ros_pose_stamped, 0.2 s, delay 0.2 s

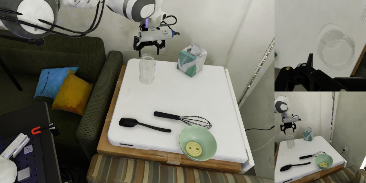R 713 283 183, 1 0 -100, -95 32 -1, 88. Camera 343 -363 739, 29 60 -74, 90 -43 0
pose: {position: {x: 0.7131, y: 0.2832, z: 0.1834}, orientation: {x: -0.584, y: 0.811, z: -0.001, w: 0.005}}
gripper: {position: 0.0875}

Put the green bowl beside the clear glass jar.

pose: {position: {x: 0.7011, y: 0.2177, z: 0.2036}, orientation: {x: -0.511, y: 0.859, z: -0.026, w: 0.003}}
gripper: {position: 0.0477}
